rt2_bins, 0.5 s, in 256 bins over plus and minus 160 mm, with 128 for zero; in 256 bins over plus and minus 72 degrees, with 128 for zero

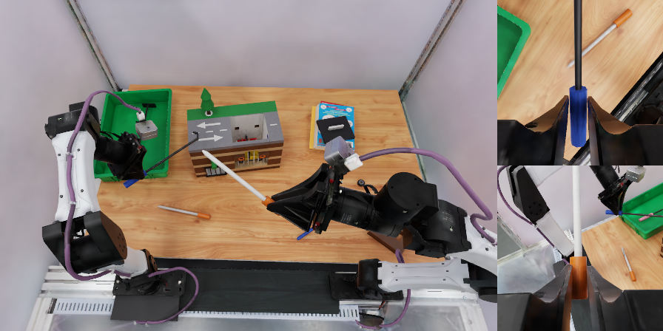R 61 -24 454, 27 96 0, 92 -26 -29, 16. L 245 320 220, 24 -50 -83, -79 -60 13, 16. Camera -164 19 960, 51 1 -86, 2 -100 0

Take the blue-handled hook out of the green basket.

0 128 128 128 128 128 128 255 133 75 48 144 111 80 255
